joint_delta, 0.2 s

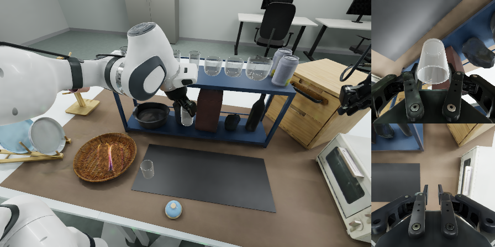R joints 6 -31 -4 -120 -2 103 1, 438 -373 404, 26 2 -97, 5 -100 0, 22. L joints -25 -19 -6 -129 -9 134 16, 475 109 292, 33 -28 -90, 64 77 -1, 54. Camera -36 26 700, 72 13 -68, 19 -98 2

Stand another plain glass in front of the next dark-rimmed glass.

R500500500500500500500501 L516537526636509388528459
